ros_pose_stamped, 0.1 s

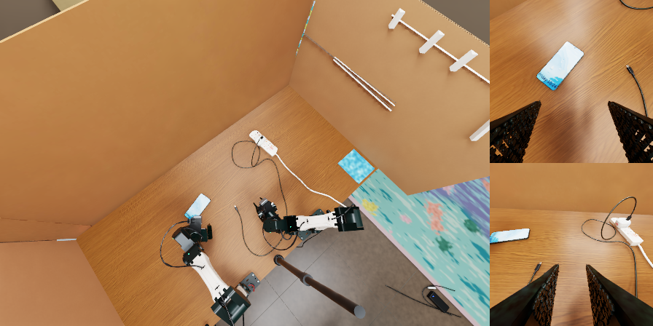R 276 -94 133, 91 -5 -41, -3 -100 5, 42. L 380 214 128, 43 -36 -83, -61 -79 2, 96. Camera 200 76 1299, 23 -21 -95, -65 -76 1
right_pose: {position: {x: 0.2763, y: -0.0937, z: 0.1334}, orientation: {x: 0.840, y: 0.001, z: 0.542, w: 0.028}}
right_gripper: {position: 0.0420}
left_pose: {position: {x: 0.3796, y: 0.2142, z: 0.1278}, orientation: {x: 0.906, y: -0.308, z: 0.272, w: 0.106}}
left_gripper: {position: 0.0959}

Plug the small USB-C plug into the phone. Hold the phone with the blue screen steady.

right_pose: {position: {x: 0.2881, y: -0.0664, z: 0.1247}, orientation: {x: 0.848, y: -0.047, z: 0.528, w: 0.024}}
right_gripper: {position: 0.0419}
left_pose: {position: {x: 0.4163, y: 0.2031, z: 0.1206}, orientation: {x: 0.883, y: -0.405, z: 0.226, w: 0.075}}
